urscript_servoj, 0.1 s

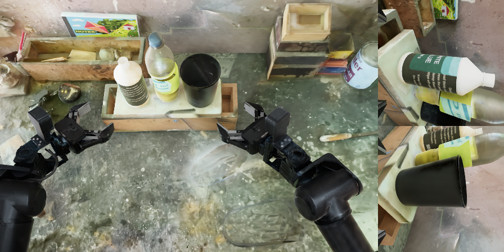R joints -3 -30 17 -122 -35 35 8, 496 -79 158, 73 65 -24, 64 -76 -10, 93. L joints 6 36 10 -114 35 33 -37, 497 264 160, 72 -65 -24, -65 -75 11, 95. Camera 149 -1 891, 39 4 -92, 1 -100 -4
servoj([-0.0558, -0.5204, 0.2955, -2.1287, -0.6142, 0.6168, 0.1433]) # right
rq_move(32) # right
servoj([0.1053, 0.6270, 0.1778, -1.9817, 0.6080, 0.5734, -0.6454]) # left
rq_move(29) # left

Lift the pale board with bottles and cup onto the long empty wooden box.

servoj([-0.0286, -0.5453, 0.2607, -2.1680, -0.6410, 0.6328, 0.1435]) # right
servoj([0.1345, 0.6415, 0.2181, -2.0069, 0.6281, 0.5861, -0.6575]) # left
rq_move(27) # left
